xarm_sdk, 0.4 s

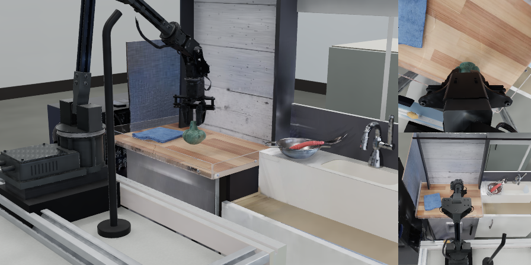R 297 2 80, 2 0 -100, 46 -89 1, 18. Camera -541 -949 387, 65 72 -26, 74 -67 0
arm.set_servo_cartesian([297.5, 2.0, 79.8, 179.3, -1.0, 27.6])
arm.set_gripper_position(304)

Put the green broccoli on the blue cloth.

arm.set_servo_cartesian([309.2, 70.8, 75.8, 179.8, -0.7, 28.7])
arm.set_gripper_position(0)
